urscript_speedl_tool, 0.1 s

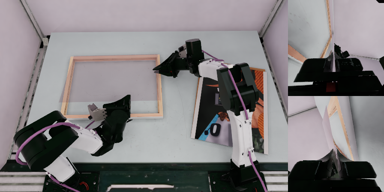R 40 872 642, -84 44 32, 32 87 -37, 12. L -85 831 474, -2 22 97, 1 -97 22, 2. Camera 942, -2 87 50, 100 2 0

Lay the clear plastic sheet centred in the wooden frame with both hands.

speedl(in_tool([-0.006, 0.008, -0.004, 0.01, 0.02, 0.02]), a=5) # right
rq_move(223) # right
speedl(in_tool([0.001, 0.000, -0.006, 0.00, 0.00, 0.00]), a=5) # left
rq_move(255) # left
